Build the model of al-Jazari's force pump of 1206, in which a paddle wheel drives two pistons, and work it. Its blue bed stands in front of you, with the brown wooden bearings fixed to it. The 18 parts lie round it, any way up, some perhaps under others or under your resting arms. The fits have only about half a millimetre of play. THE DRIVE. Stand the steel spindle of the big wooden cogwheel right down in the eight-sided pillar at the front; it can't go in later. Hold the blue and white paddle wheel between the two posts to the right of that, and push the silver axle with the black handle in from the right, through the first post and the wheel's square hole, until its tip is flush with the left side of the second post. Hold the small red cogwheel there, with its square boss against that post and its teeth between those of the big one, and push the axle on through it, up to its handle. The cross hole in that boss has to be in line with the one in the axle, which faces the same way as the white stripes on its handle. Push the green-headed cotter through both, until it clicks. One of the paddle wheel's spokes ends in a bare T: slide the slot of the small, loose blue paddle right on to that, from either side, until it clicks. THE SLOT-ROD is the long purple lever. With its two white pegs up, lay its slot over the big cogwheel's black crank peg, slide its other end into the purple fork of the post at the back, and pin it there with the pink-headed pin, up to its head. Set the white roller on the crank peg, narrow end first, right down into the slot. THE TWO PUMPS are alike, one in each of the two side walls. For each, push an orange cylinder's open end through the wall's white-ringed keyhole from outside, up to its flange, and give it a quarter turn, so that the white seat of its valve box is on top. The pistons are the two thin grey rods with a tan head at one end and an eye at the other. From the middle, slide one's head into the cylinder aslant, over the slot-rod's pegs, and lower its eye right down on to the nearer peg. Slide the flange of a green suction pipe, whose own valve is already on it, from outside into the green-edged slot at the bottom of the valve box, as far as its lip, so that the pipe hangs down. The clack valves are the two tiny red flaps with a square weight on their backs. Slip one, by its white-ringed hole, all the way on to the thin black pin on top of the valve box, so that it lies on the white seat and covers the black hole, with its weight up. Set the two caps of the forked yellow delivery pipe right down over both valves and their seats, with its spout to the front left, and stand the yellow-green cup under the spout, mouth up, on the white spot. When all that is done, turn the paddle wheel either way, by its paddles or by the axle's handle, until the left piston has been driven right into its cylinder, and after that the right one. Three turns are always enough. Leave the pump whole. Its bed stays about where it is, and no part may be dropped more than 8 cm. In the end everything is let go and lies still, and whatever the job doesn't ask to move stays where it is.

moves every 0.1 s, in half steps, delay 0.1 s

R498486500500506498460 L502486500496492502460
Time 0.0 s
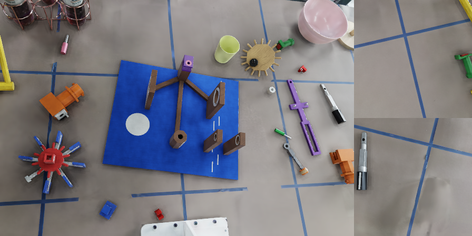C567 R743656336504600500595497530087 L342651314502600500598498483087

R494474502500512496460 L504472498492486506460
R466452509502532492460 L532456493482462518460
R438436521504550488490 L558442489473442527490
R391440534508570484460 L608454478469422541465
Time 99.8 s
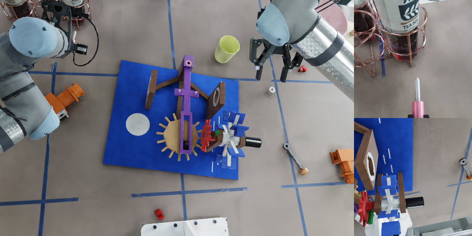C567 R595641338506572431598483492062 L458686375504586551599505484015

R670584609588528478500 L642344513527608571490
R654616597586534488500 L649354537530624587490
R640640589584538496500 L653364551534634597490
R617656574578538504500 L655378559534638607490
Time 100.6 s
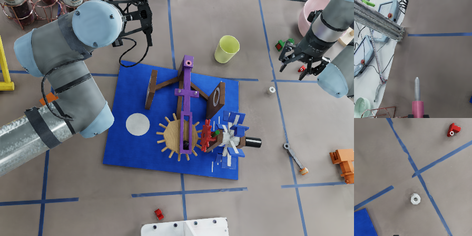C567 R629670360505599487589490456062 L492655382505574567520565426015

R514588510522514508500 L675432534541632637490
R506556504514508506500 L686448516541628643490
R502534500508504504500 L694462500543626647490
R498518498 L703488472543620649490
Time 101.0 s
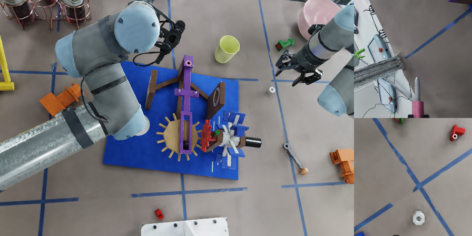C567 R632682362501600499586499450062 L510647386506566575451567445015

R498510498 L709512446543614649490
R496506498 L694544420537598633490
R496504498 L676568398534582615490
R496504498 L638582395524558587490
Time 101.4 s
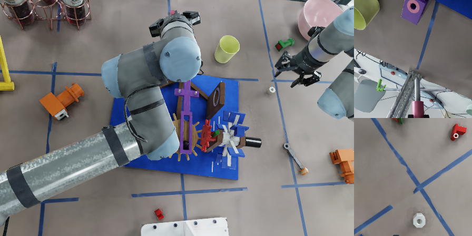C567 R632683362500600500586500449062 L532648382507556582406531486015

L600584400517540558490
L564572421511524536490
L539558439506514520490
L523538460504506510490
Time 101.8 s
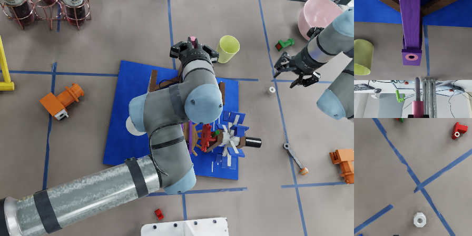C567 R632684362500600500586500449062 L545658370508551586400503507015

L512522476
L506514488
L502508494
L500506498
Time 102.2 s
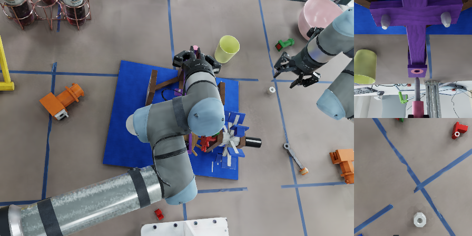C567 R632684362500600500586500449062 L547661366508550586400500509015

hold
hold
hold
hold
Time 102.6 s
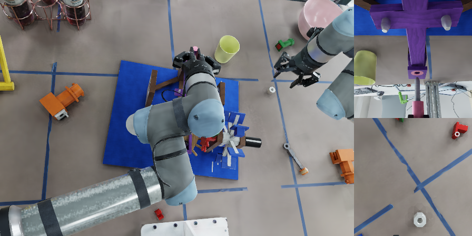C567 R632684362500600500586500449062 L547662366508550586400499509015

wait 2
L500504500
L500508500
L500512500
L500516500
L500516500
L500514500
L502510500
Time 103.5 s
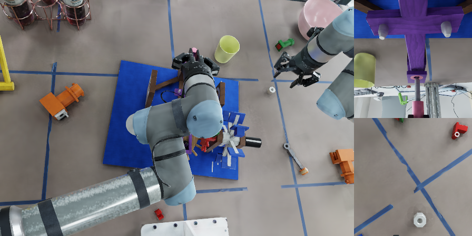C567 R632684362500600500586500449062 L547664366507551586400499509015

L502506500
hold
hold
hold
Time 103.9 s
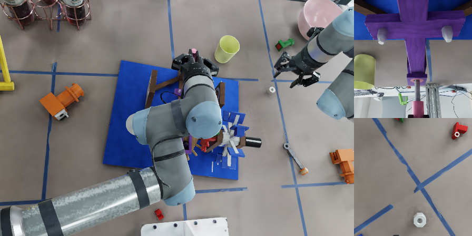C567 R632684362500600500586500449062 L547665366508550586400499509015

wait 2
R500512500500500500481 L500504500
R500526500500500500481 L500510500
R502554500500500500481 L500516500
R502580498 L500522500
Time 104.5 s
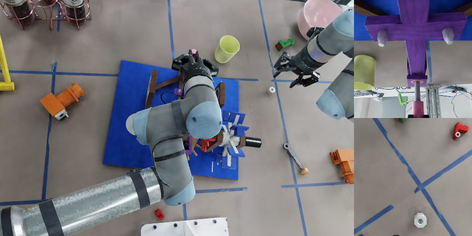C567 R632684362499600500586500449055 L547665366507551586400499509015

R500590498500500500495 L500526500
R500594498 L500530500
R500584498 L500530500
R500574498 L500530500
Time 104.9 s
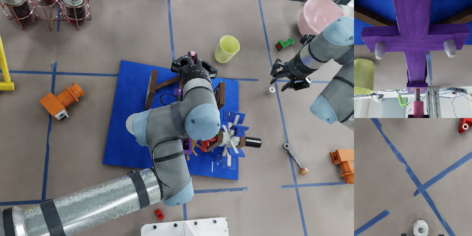C567 R632694362499600500586501449043 L547669366507551586400499509015

R500560498 L500526500
R500546498 L500520500
R498532498 L500514500
R498520498 L500508500
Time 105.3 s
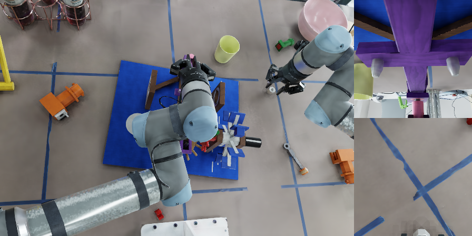C567 R632701362499600500586501449043 L547672366507551586400499509015

R498512498 L500504500
R500508498
R500506498
R500504498
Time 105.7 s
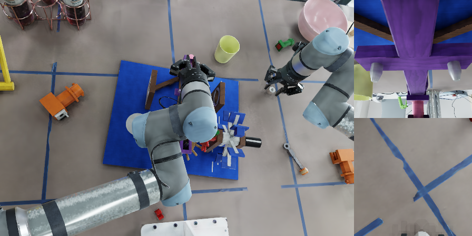C567 R632703362499600500586501449043 L547672366507550586400499509015

hold
hold
hold
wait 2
R500498502500500500460 L500502498500500500521
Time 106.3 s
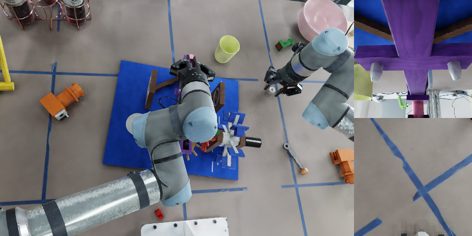C567 R632704362499600500586500449043 L547672366507550586400499509015

R500498502500500500460 L500502498500500500521
R500498502500500500460 L500502498500500500521
L500502498500502500521
R500498500500500500472 L498494488500502500516
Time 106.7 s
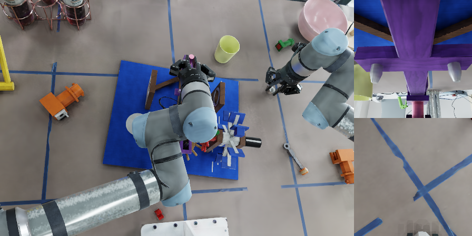C567 R632704362499600500586500449026 L547673366507550586400499509027

R500498500500500500477 L496488480
R500488500500500500477 L495476458
R500476500500500500477 L493464442
R498440500 L489454436
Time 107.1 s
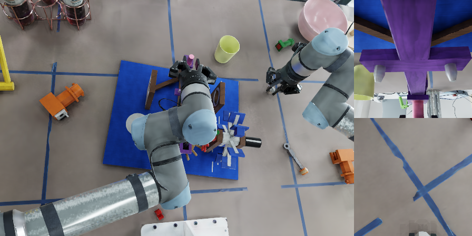C567 R632703362500600500586500449024 L547672363508550586400499510036

R498410498 L487448434
R484370486 L473436443
R468340475 L461424453
R443328457500510498490 L443418463496488488500
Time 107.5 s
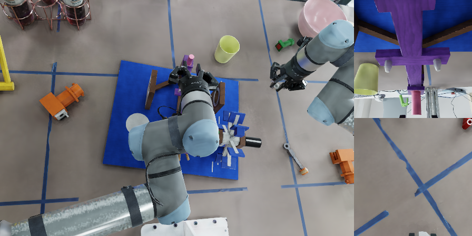C567 R631693362500600500586500449024 L546666356508550586401499510036

R421324440500520498490 L429414471492478478500
R396334424500534498490 L393418470485450450500
R378344412500546498490 L359424467477424426500
R360364397500556498490 L327450456476400405500
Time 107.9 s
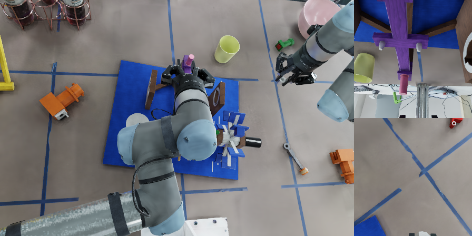C567 R622673356500600500582500443024 L538656352505553585400509501036

R348378389500562498490 L305476446476382393500
R338396383500566500490 L297510436484374394500
R332408379500570500490 L291538428488368396500
R326424374500572500490 L292566422496366400500
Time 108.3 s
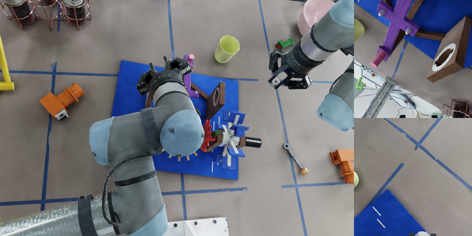C567 R604657343501600500565499424024 L518652346493561579419543459036

R323436370500574500490 L292588418502364406500
R321452368502574500490 L294608416510364412500
R319464366502576500490 L298622416516364418500
R317484366502576502490 L310632418519370426500
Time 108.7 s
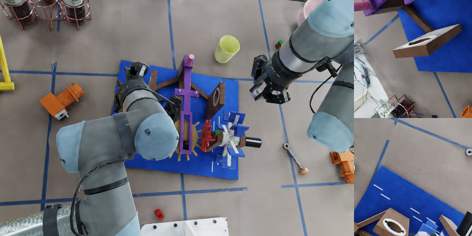C567 R580649326501600500536499407024 L493663337476568569475565428036

R315502366500578502490 L321638424523374432500
R326530374500572504490 L345628437525388442500
R338556385500566502490 L369618451525400452500
R366586403500548502490 L403590470523422466500
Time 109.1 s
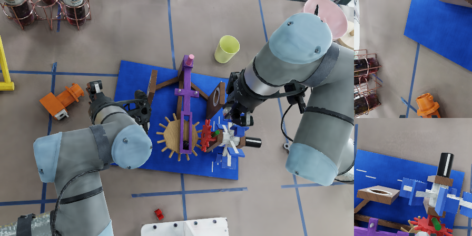C567 R562649313500600500509500400024 L475676330464571561524570433036

R388610420500532502490 L432566483519440474500
R419618440500518502490 L458542491512462484500
R445620459500508502490 L476524498508478490500
R467598473 L486512500504488496500
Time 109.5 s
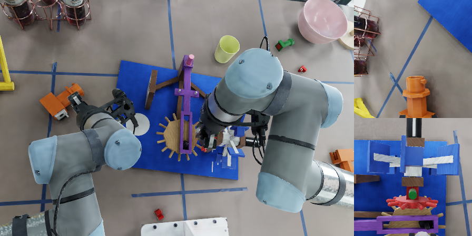C567 R547660303500600500492500400024 L466685327457571556549570449036

R482580484 L490504502502494498500
R492554490 L494502502
R496534494 L496500502
R498520496
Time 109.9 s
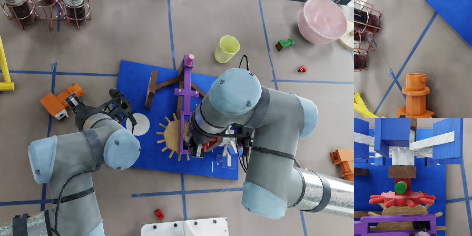C567 R544670301499600500491500400024 L465686327456571555552570451036

R500512496
R500506498
hold
hold
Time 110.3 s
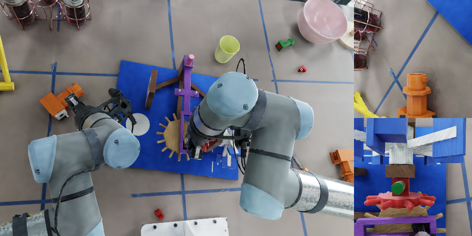C567 R544672301499600500491500400024 L464686327456571555552570452036

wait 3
R500502500
R500506500
R500510500
R500514500
R500516500
R500516500
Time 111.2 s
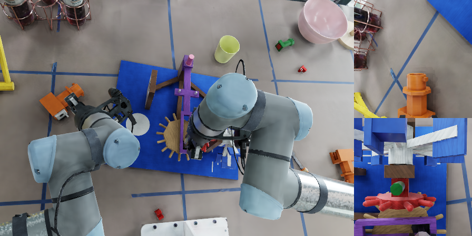C567 R544673301499600500492500400024 L464686327456571555552570452036

R500512500
R500508500
R500506500
hold
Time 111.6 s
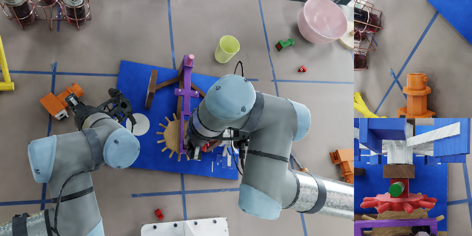C567 R544674301499600500492500400024 L464686327456571555552570452036

hold
hold
hold
hold
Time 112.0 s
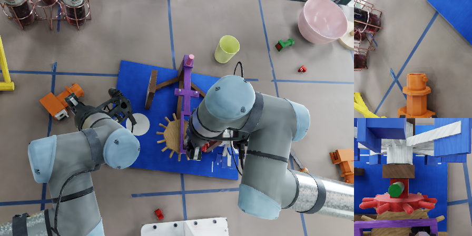C567 R544675301499600500491500400024 L464686327456571555552570452036

hold
R500504500 L494510506500500500514
R500508500 L488518514500500500514
R500514500 L475538530500500500514
R500518500 L461556543500500500514
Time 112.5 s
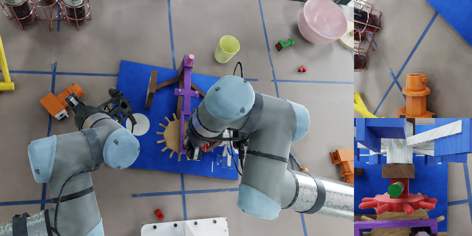C567 R544675301499600500491500400024 L464687327456571555552570452041

R500522500 L457562549500500500505
R500524500 L455564551
R500522500 L459558545
R500520500 L463552539
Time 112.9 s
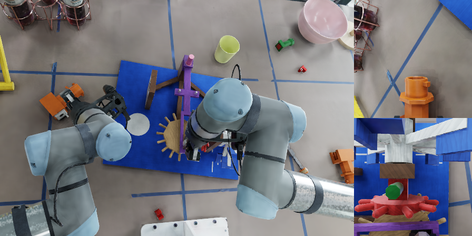C567 R544678301499600500491500400024 L459695333456571555552570452050

R500514500 L471540531
R500508500 L477532526
R500504500 L486520518
L492514512
